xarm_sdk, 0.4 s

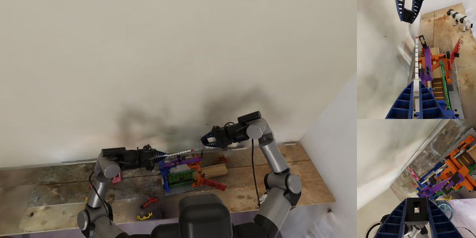R 471 -121 366, 26 72 -65, -58 -42 -70, 30. L 412 97 358, 28 -84 -46, -94 -14 -32, 8. Camera -65 41 1203, 65 -4 -76, -9 -100 -3
right.set_servo_cartesian([470.8, -121.0, 366.4, -132.8, 17.9, -36.1])
right.set_gripper_position(248)
left.set_servo_cartesian([412.4, 96.9, 358.3, -145.5, -56.1, -111.1])
left.set_gripper_position(65)

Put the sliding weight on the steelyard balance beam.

right.set_servo_cartesian([471.1, -119.4, 368.3, -150.5, 35.4, -59.6])
right.set_gripper_position(0)
left.set_servo_cartesian([410.0, 100.1, 360.0, -141.3, -54.7, -113.4])
left.set_gripper_position(0)
